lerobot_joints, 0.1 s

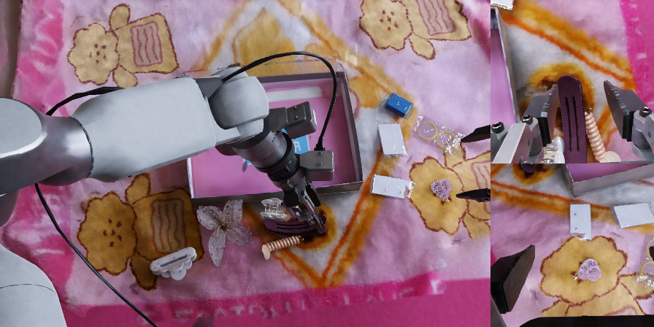R joints 5 26 -67 76 41 2 -53, 472 -252 131, 11 60 -79, 98 -17 0, 99. L joints -13 -65 83 -74 -56 26 44, 408 -21 72, -25 -45 -86, -96 -1 29, 40. Camera 94 94 1064, 38 1 -93, 2 -100 0
{"right_j1.pos": 4.6, "right_j2.pos": 26.2, "right_j3.pos": -66.7, "right_j4.pos": 76.2, "right_j5.pos": 41.2, "right_j6.pos": 1.8, "right_j7.pos": -52.6, "right_grip.pos": 99, "left_j1.pos": -12.6, "left_j2.pos": -64.6, "left_j3.pos": 82.6, "left_j4.pos": -74.1, "left_j5.pos": -55.7, "left_j6.pos": 25.5, "left_j7.pos": 44.4, "left_grip.pos": 40}

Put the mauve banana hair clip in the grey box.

{"right_j1.pos": 4.6, "right_j2.pos": 26.3, "right_j3.pos": -66.6, "right_j4.pos": 76.4, "right_j5.pos": 41.3, "right_j6.pos": 1.8, "right_j7.pos": -52.8, "right_grip.pos": 100, "left_j1.pos": -12.6, "left_j2.pos": -64.8, "left_j3.pos": 82.7, "left_j4.pos": -73.6, "left_j5.pos": -55.5, "left_j6.pos": 25.3, "left_j7.pos": 44.4, "left_grip.pos": 39}
